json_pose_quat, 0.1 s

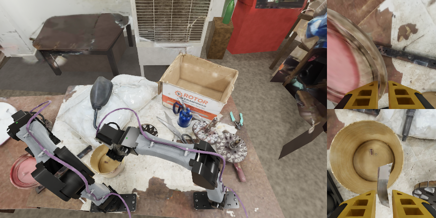R 186 211 174, 19 40 -89, 88 -47 -3, 14. L 176 501 176, -12 27 -96, 81 -52 -25, 8. Camera -83 20 899, 56 -2 -83, -2 -100 1
{"right": {"position": [0.186, 0.211, 0.174], "rotation": [0.128, -0.837, -0.497, -0.191], "gripper": 0.014}, "left": {"position": [0.176, 0.501, 0.176], "rotation": [0.149, -0.873, -0.464, -0.011], "gripper": 0.008}}

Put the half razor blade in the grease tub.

{"right": {"position": [0.185, 0.249, 0.171], "rotation": [0.135, -0.815, -0.527, -0.200], "gripper": 0.000}, "left": {"gripper": 0.000}}
